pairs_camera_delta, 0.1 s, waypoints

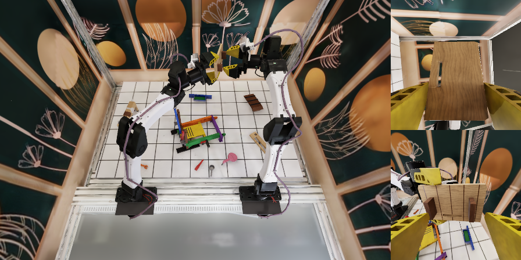R 138 -303 792, -97 -12 21, 20 -88 44, 92. L 93 -278 782, 89 -45 6, -16 -43 -89, 83. Camera 951, -1 -51 -86

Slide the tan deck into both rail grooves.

R: position x=+2 y=+1 z=-7 rotation rx=+0.9 ry=-0.6 rz=-0.2 grip=+1 | L: position x=-4 y=-5 z=+6 rotation rx=-0.7 ry=-1.4 rz=-1.9 grip=-41
